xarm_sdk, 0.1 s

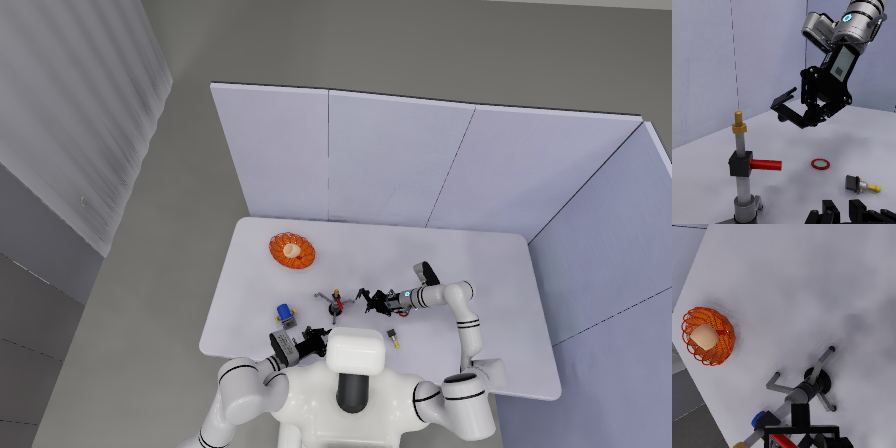R 313 -65 158, 10 67 -73, -54 -58 -61, 4. L 217 54 131, 56 -75 -34, -80 -59 -1, 17. Camera -119 42 1399, 50 1 -86, 6 -100 2
right.set_servo_cartesian([313.1, -65.0, 157.6, -140.3, 17.8, -28.3])
right.set_gripper_position(50)
left.set_servo_cartesian([217.3, 54.2, 131.0, -178.4, -70.1, -55.1])
left.set_gripper_position(223)

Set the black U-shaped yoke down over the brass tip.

right.set_servo_cartesian([313.7, -47.6, 171.9, -138.7, 26.6, -32.2])
right.set_gripper_position(0)
left.set_servo_cartesian([217.3, 54.2, 131.0, -178.6, -70.0, -54.9])
left.set_gripper_position(234)
